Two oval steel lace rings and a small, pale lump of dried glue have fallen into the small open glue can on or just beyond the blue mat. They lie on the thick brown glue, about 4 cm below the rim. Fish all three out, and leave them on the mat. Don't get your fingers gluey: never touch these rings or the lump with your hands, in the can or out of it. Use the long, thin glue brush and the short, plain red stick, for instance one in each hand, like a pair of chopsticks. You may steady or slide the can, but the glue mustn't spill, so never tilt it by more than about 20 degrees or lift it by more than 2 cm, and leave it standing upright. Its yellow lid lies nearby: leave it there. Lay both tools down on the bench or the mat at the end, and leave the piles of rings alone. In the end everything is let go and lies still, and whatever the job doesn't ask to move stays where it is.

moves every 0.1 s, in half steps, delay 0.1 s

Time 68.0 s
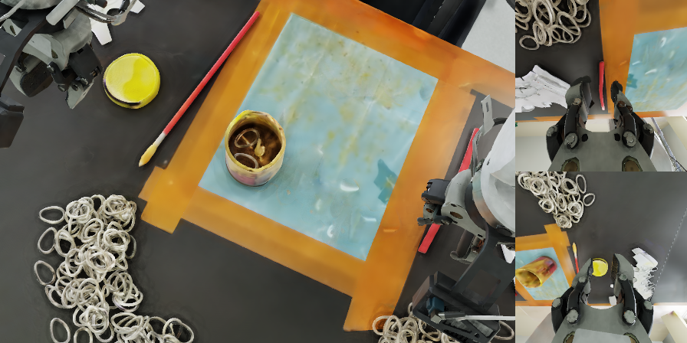C575 R456638306489596475414504552033e455585399 L558655276499600498413500549032e635574286

R494498501 L501540506e489512506
L500524504e491504500
R504502503 L501514502
R503502501e485480497 L498506501502500499475
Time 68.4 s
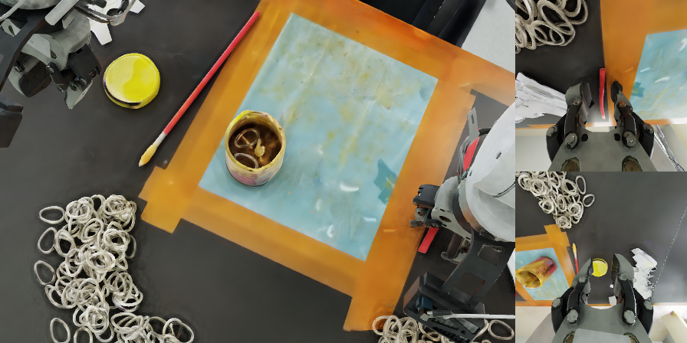C575 R455638306488596475414503551033e453582399 L558660276500600499412500548032e634576287

R500500500e485482497 L497502504502500499475
R496498500 L498500501500500500485
hold
hold
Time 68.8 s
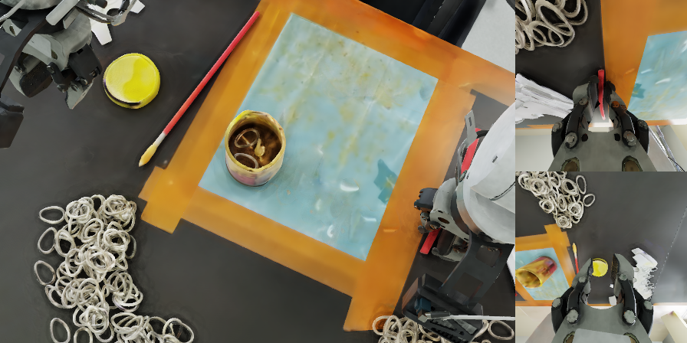C575 R455638306488596475414502551033e452581399 L558661276500600500412500548009e634576287

hold
L499500503500502500491
L499500503500502500491
L498500501500500500492
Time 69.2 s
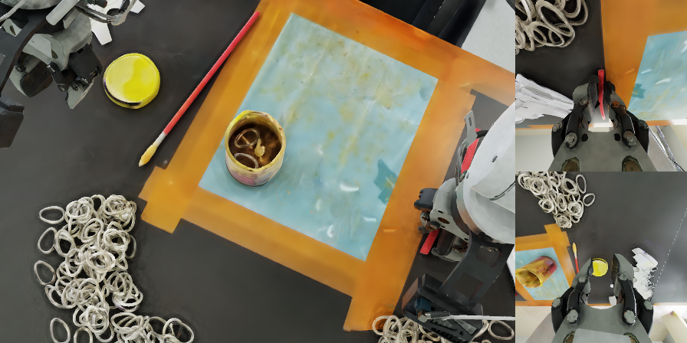C575 R455638306488596475414503551033e452580399 L558661277500600499412500548008e634576287

hold
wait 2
L500498500
L500480500
L500464500
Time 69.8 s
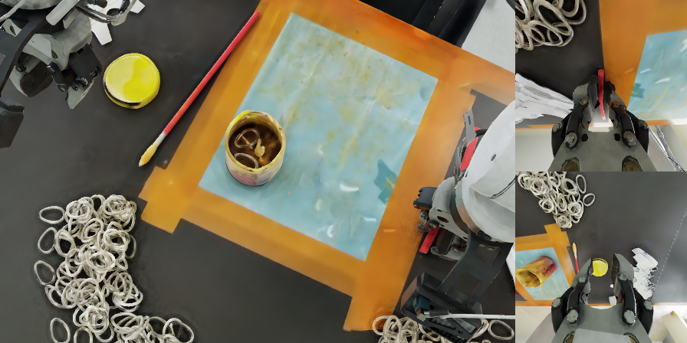C575 R455638306488596475414503551033e451580399 L558659277500600500412500548008e635575287

Re487482496 L500442496498504505492
Re485480497 L500430496497508508492
R496498502 L498438496496508509492
L496438500494512514492
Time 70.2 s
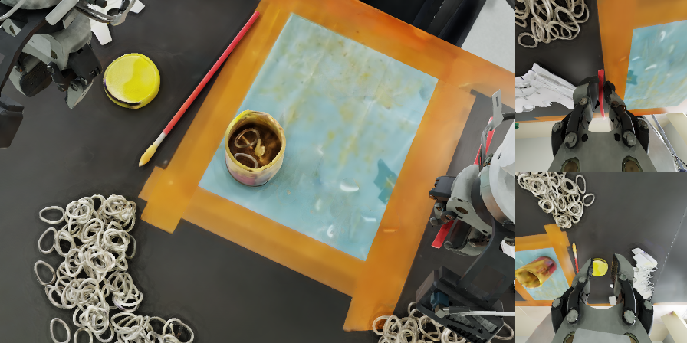C575 R455638306488596475414502551033e450578399 L558648276496600498414498551008e639571285

L496430502494514519492
L498434501494514519492
Re488482495 L495436503494516519492
Re488482495 L491432505494516519492
